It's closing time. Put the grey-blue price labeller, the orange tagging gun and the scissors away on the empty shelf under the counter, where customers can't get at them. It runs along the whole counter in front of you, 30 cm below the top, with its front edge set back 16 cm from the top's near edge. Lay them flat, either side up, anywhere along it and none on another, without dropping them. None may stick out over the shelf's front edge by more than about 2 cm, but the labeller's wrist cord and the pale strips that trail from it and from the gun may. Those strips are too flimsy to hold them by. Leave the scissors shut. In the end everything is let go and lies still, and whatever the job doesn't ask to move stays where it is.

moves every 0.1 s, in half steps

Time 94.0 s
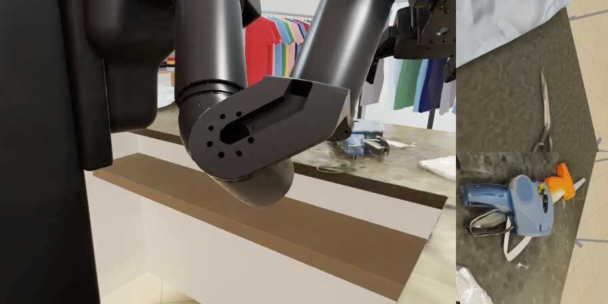C517 R575519406525557578596496473106e504531335 L403523544570559541549502413105e342522451

R499510511500498500500
R500522524503496500500
R500538543504492502500
R500550552505490503500
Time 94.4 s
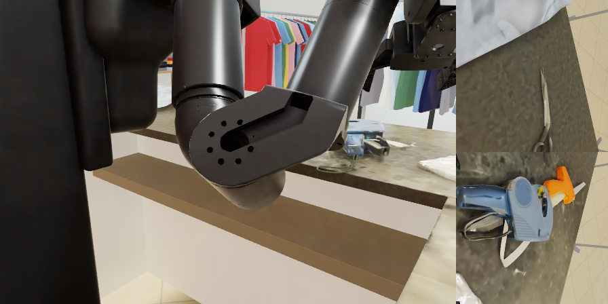C517 R575524412522556580597496476106e502534337 L403523544570559541549502413105e342522451

R498562565505488503500
R498568571508486503500
R495568573507486505500
R496566569507488505500e495510515
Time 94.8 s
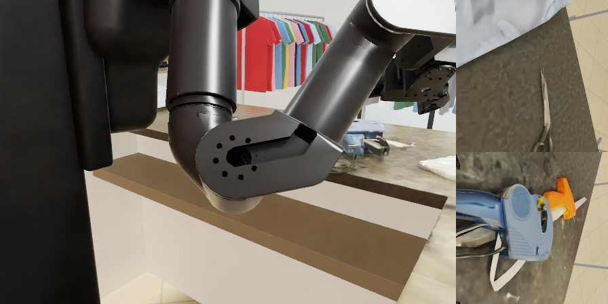C517 R575537425514552584599498485106e500538342 L403523544570559541549502413105e342522451

R497554558505490503500e499506508
R497546545504490505500
R498532531503494503500
R499520520
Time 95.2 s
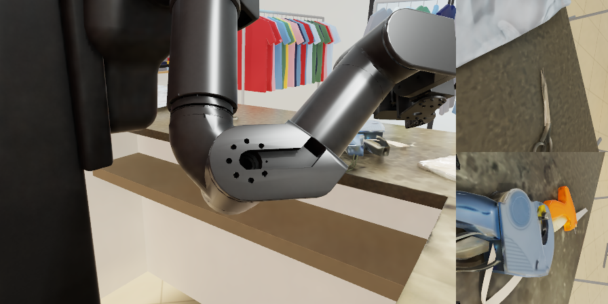C517 R575544434509550586599500490106e500539344 L403523544570559541549502413105e342522451

R499510508
R498504504
hold
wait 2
R503504516500498500500
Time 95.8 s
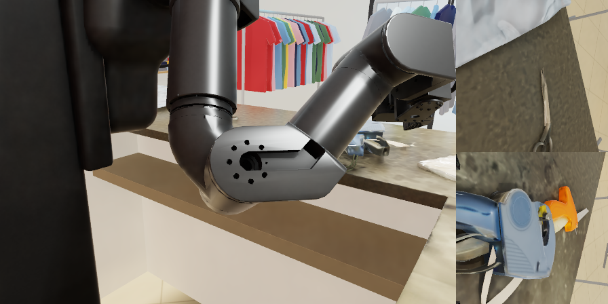C517 R575545435508550586599500490106e500539344 L403523544570559541549502413105e342522451

R503506531
R502510548
R503512558
R501514565
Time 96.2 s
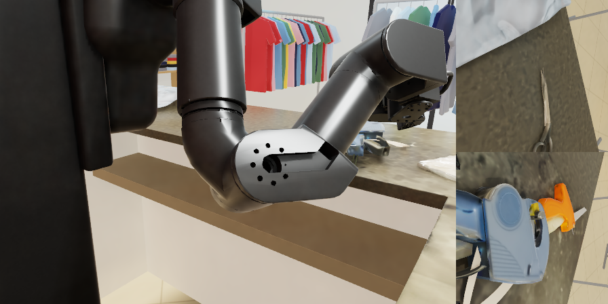C517 R576547444508550586600500490106e504541348 L403523544570559541549502413105e342522451

R501512565
R500518561
R501524557
R501532544
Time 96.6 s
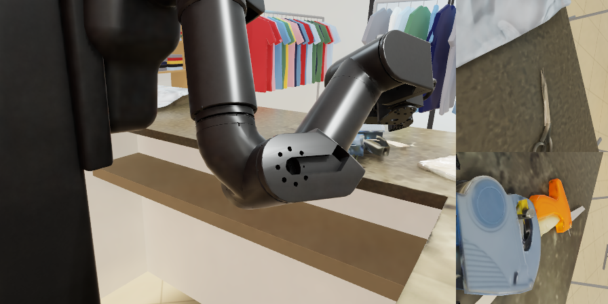C517 R576551455508550586600500490106e508542353 L403523544570559541549502413105e342522451

R500536534
R500534524
R500532521
R502524517
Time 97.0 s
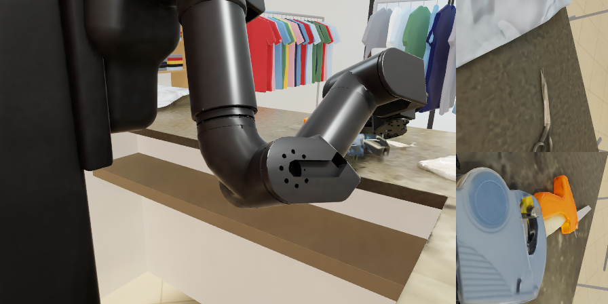C517 R577558461508550586600500491106e508544356 L403523544570559541549502413105e342522451

R500520513
R501514510e500498494
R501510507e502496493
R498506501
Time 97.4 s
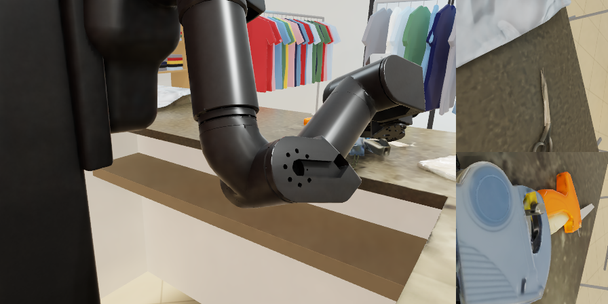C517 R577560463508550586600500490106e509544356 L403523544570559541549502413105e342522451

R497504500
hold
hold
hold
R500500500502500499460
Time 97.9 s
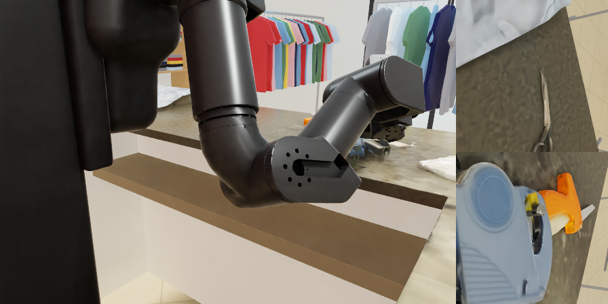C517 R577560463508550586600500491104e509544356 L403523544570559541549502413105e342522451

R500500500502500499460
R499502498500500500460
R499502498500500500460
R500502500500500500460
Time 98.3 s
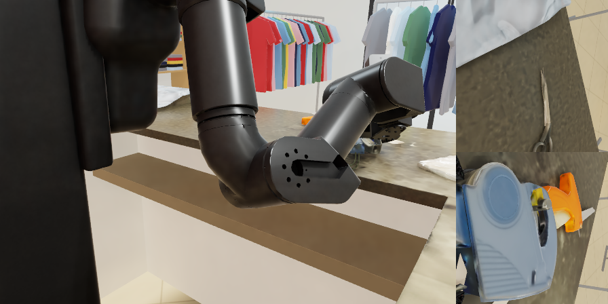C517 R577560463508550587600500491094e508544356 L403523544570559541549502413105e342522451

R500502500500500500460
R500494497
R499484496500502500490
R498464491
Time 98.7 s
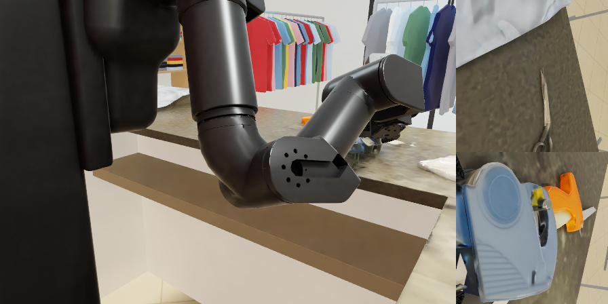C517 R576559462508551586599501490094e508544356 L403523544570559541549502413105e342522451

R499448490506500498490
R501440489509500495490
R501444483507500496490
R499464490
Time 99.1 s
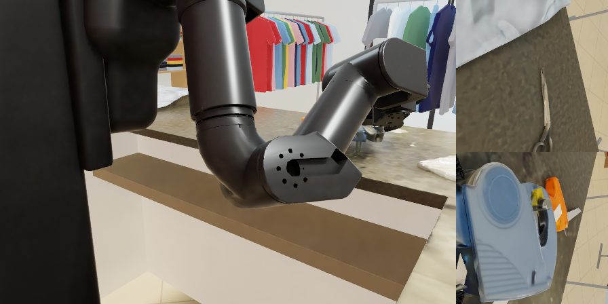C517 R576551459509548587599501490094e508543355 L403523544570559541549502413105e342522451

R502480499
R500490503
R500488503
R500488503
R500488503
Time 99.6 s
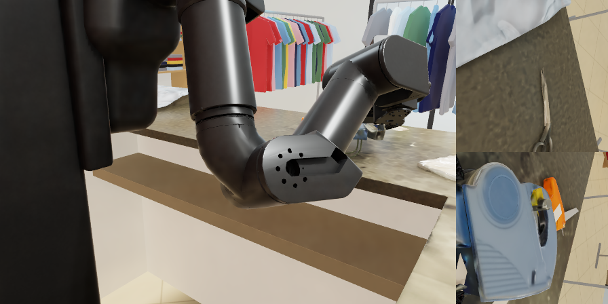C517 R576550458509547588599500490094e508543355 L403523544570559541549502413105e342522451

R501492502
R501494502
R500496500
hold
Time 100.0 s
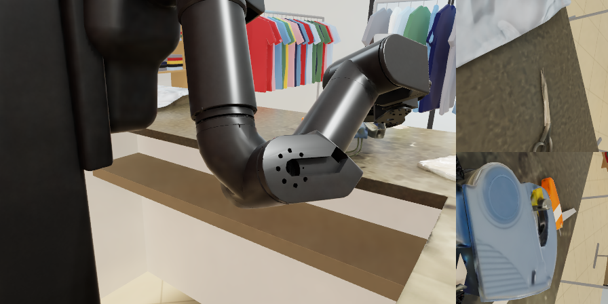C517 R576549458509547588599500490094e508543354 L403523544570559541549502413105e342522451

hold
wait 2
R492500494
R484500487
R472502477
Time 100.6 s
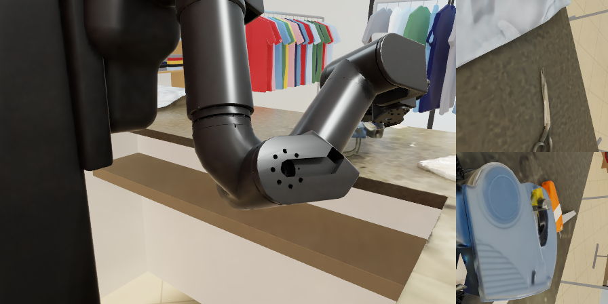C517 R574549457509547588600499490094e505543353 L403523544570559541549502413105e342522451

R463502469
R451502458
R444502450500502500490
R432504440
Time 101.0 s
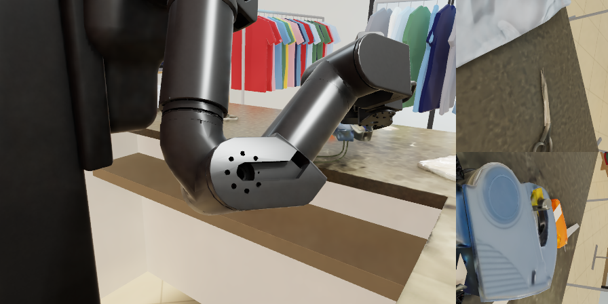C517 R564548449510546588599499490094e493541346 L403523544570559541549502413105e342522451

R423506432501502502490e390454434
R420506429e385436428
R422512422
R454510453e427444458 Le500500500
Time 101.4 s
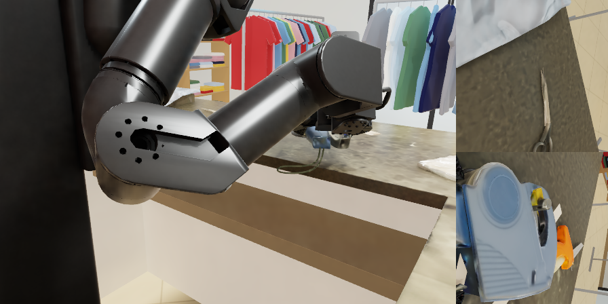C517 R550548436510545589599499489094e473531336 L403523544570559541549502413105e342522451

R483508480e481462466 Le500500500
R499504496e506474471 Le500500500
R467504471500502500490
R467504471e455444470 Le500500500
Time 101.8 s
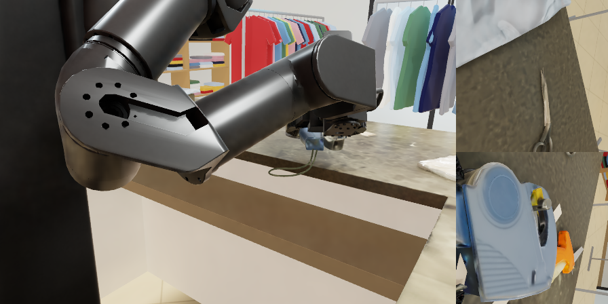C517 R546548433511544589599499489094e467523330 L403523544570559541549502413105e342522451

R451510455e434418467
R433506441
R418510426498502504490
R420510426e447318453
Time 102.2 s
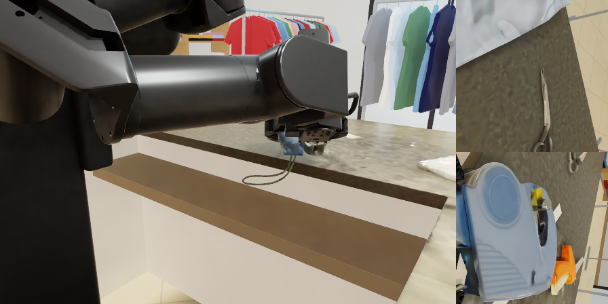C517 R533547423512543590599497488094e453502325 L403523544570559541549502413105e342522451

R415516423497502505490e475312461
R411516421498502507490
R412514423498504507490
R416516424498504504490e501382504
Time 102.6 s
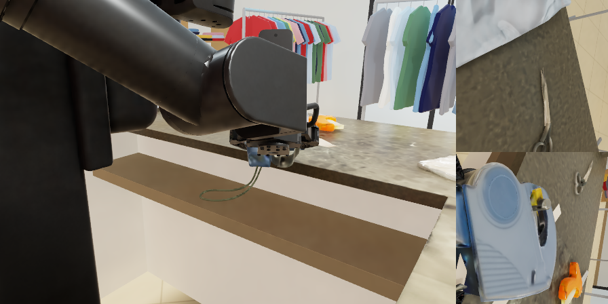C517 R517548409512542590599498487094e448473322 L403523544570559541549502413105e342522451

R416516424498504504490e510404505
R422538430498506507490
R430558437500508506490
R455582460500510503490e499542493
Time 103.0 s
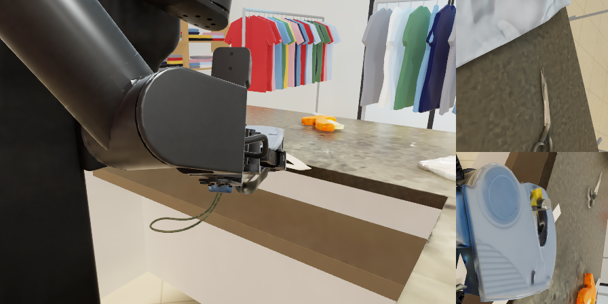C517 R503556396515542589599499484094e447466323 L403523544570559541549502413105e342522451

R475598477501512502490e511568485
R488604492501510502490
R493606498501512502490
R498604501501512502490e517592496
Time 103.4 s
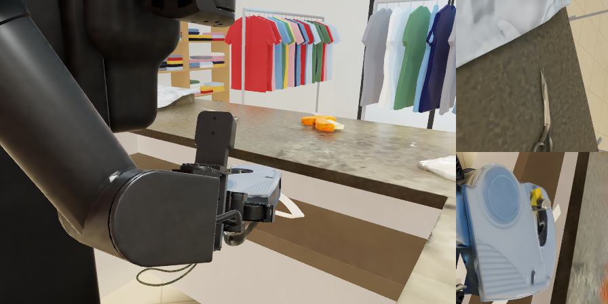C517 R502576394522542588597499476094e448482322 L403523544570559541549502413105e342522451

R497606503503512500490e530590495
R495606510503510500490
R496606517501510502490
R505598533503512500490e525592520
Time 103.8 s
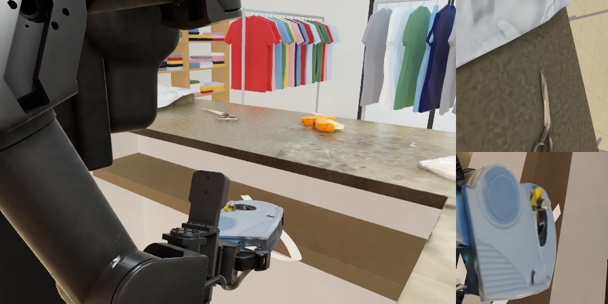C517 R502597395530541586595499468094e452500324 L403523544570559541549502413105e342522451

R511594546503512500490e534590521
R507582563504506502490
R510570570503508500490
R516554571503508500490
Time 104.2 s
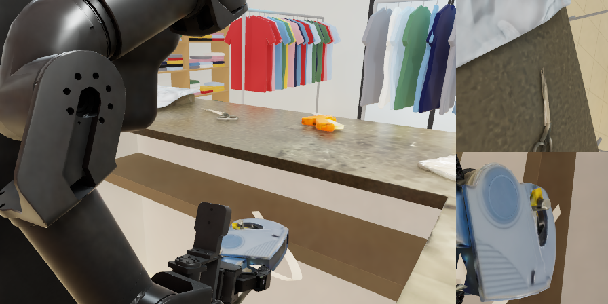C517 R505611405535540585593499462094e456515330 L403523544570559541549502413105e342522451

R515542569503506500490e536550517
R513530560e545538506
R501526557503500500490
R499520545
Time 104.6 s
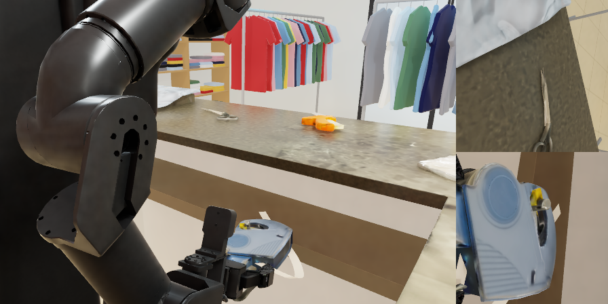C517 R509618418538538584591500459094e462524333 L403523544570559541549502413105e342522451

R503518537e531522505
R501512523e540514492
R494508518
R489506509
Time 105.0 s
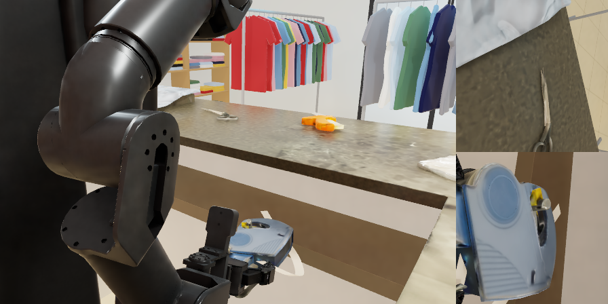C517 R510620422539538584591500458094e466526333 L403523544570559541549502413105e342522451

R493502504e511504498
R494502500e510502497
R494500502
R494500502
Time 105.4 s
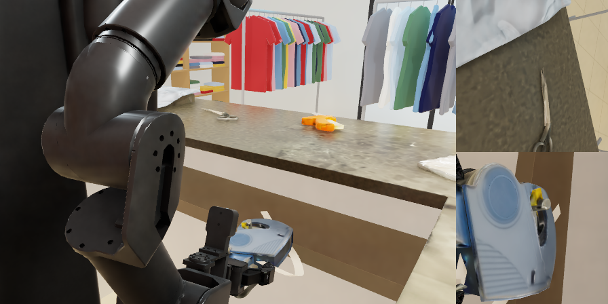C517 R510620422539538584591499458094e467526333 L403523544570559541549502413105e342522451

R494500502
R496500501
hold
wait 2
R503502510502502499490
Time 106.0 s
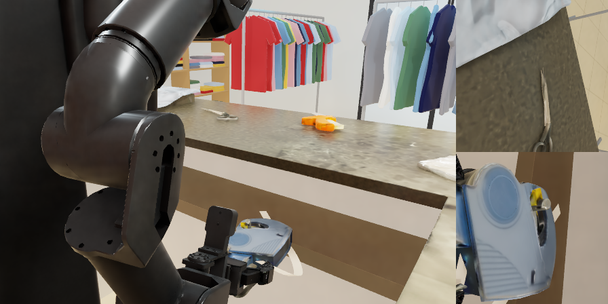C517 R509620423539538584591500458094e468527333 L403523544570559541549502413105e342522451

R507504520
R513504536e532516504
R518506545501498502490e544520502
R522504565503496500490
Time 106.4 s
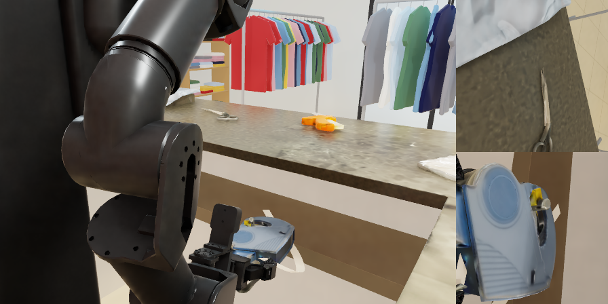C517 R512622429539538584591500458094e472530335 L403523544570559541549502413105e342522451

R526504576504498499490
R532504583
R533506585503498497490e541538536
R532508586503496497490e548538538
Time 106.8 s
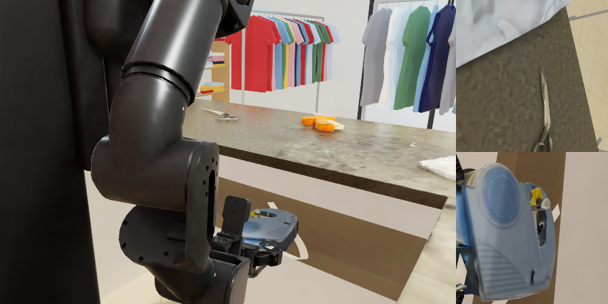C517 R517623445539536585591500459094e477537341 L403523544570559541549502413105e342522451

R532508589504496499490
R533508588
R535508586
R536508585500498500490e543530550
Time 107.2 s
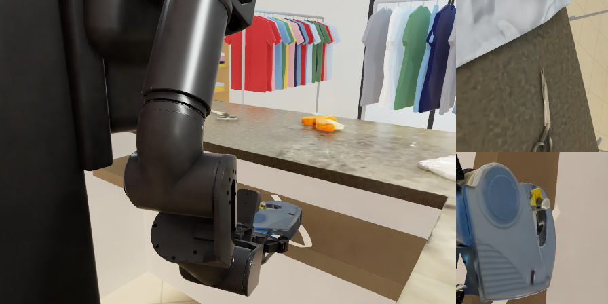C517 R523626461537536586592501460094e482543351 L403523544570559541549502413105e342522451

R536508585e547528549
R538506586497498500490
R538508586494500502490
R538504586494500502490
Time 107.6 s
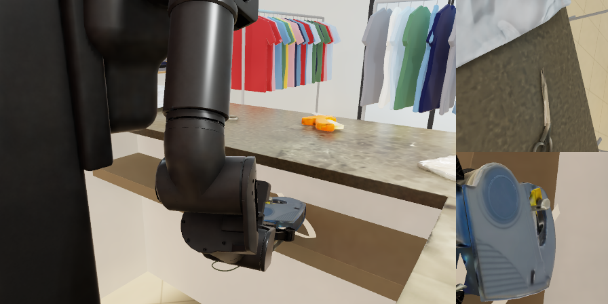C517 R530629477536540584592500460094e490548362 L403523544570559541549502413105e342522451

R539502588496500501490e542518561
R538504586e546514569
R539504588497498500490
R538504584
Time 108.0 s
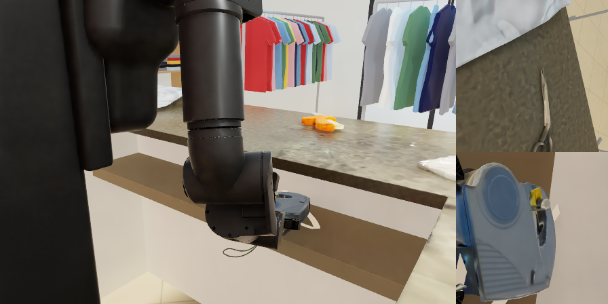C517 R536630491536542583592500461094e496551373 L403523544570559541549502413105e342522451

R538500581498500501490
R532508568497500503490
R527512559497500503490e536494567
R521518543494502502490e537492555
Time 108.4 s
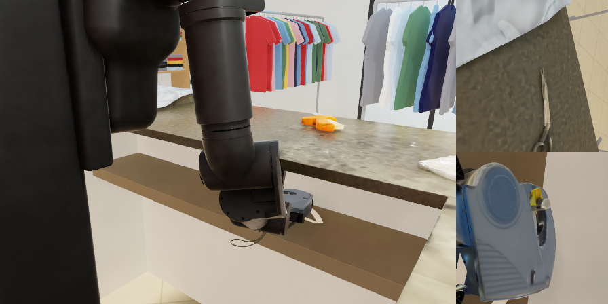C517 R542633506535545582592501460094e501551388 L403523544570559541549502413105e342522451

R516520531493500501490
R510518518
R505512512496500501490
R504504507498500501514
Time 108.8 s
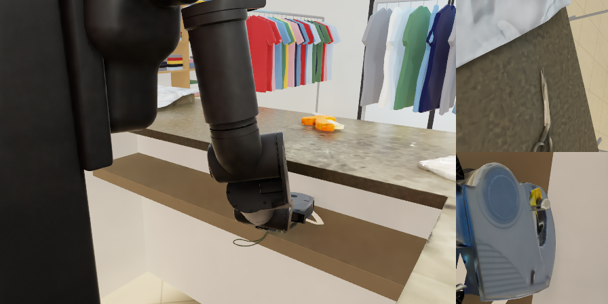C517 R544636509535548580592500460094e504550394 L403523544570559541549502413105e342522451

R504500505500500500513e512496505
R501500502500500500511e513498502
R500506497497498500506
R502506496
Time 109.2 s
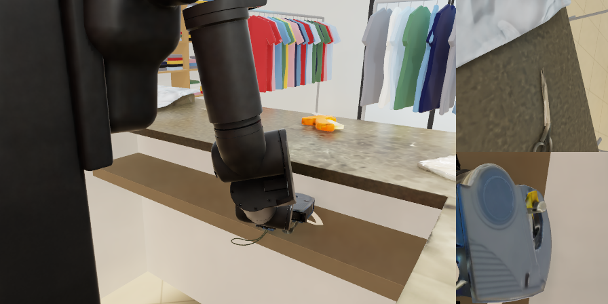C517 R544636510534548581592500461106e505550395 L403523544570559541549502413105e342522451

R503504497
R503502497
R502504496
R502502499
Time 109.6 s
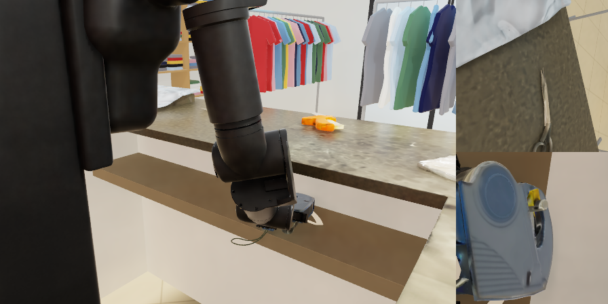C517 R544636509534548580592500461106e506550394 L403523544570559541549502413105e342522451

hold
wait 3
R497500490
R491498481
R484498466
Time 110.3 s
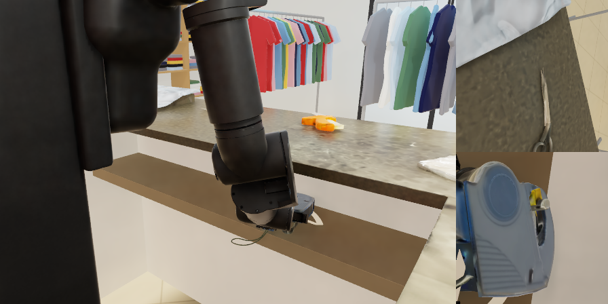C517 R543635507535548580592500460106e506550391 L403523544570559541549502413105e342522451

R479496457
R472494443502500499500
R467492434e504496425
R459494419e505492414
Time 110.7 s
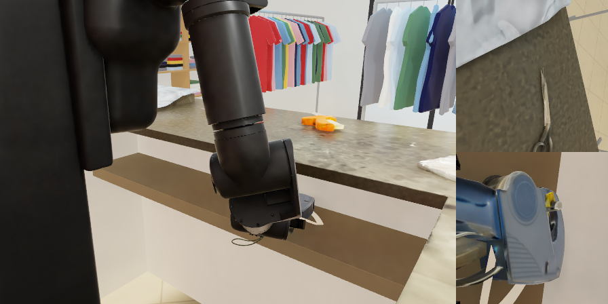C517 R539634495536548580592500460106e505550378 L403523544570559541549502413105e342522451

R454490413
R448492403503498500500
R448494397
R449500391
